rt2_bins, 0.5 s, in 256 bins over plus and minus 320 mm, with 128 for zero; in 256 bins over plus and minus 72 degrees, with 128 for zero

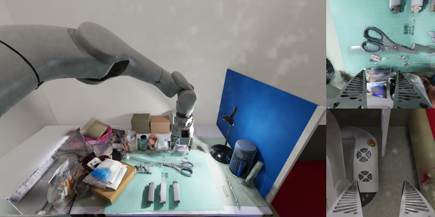R -100 -300 -186, 34 0 -94, 0 -100 0, 119. L 297 -60 65, 19 0 -98, 3 100 1, 83. Base. Camera -239 24 574, 89 1 -45, 0 -100 -2

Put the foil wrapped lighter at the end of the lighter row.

0 128 128 128 128 128 128 2 132 128 117 128 127 128 75 128 128 128
